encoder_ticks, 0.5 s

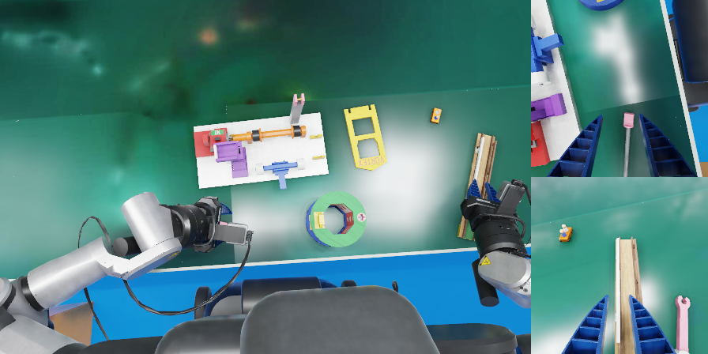R joints -8 -83 75 -97 51 44 63, 281 -523 62, 73 -25 -63, -32 -95 0, 26. L joints -22 61 -51 -126 -128 -60 -49, 228 115 87, 5 -39 -92, -98 17 -12, 46. Camera 184 21 1071, 15 -1 -99, -6 -100 0
1952,1099,2905,941,2623,2553,2762,26,1800,2738,1466,613,592,1361,1495,46

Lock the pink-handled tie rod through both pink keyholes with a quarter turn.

1952,1099,2905,941,2623,2553,2762,26,1758,2709,1390,590,412,1167,1427,47
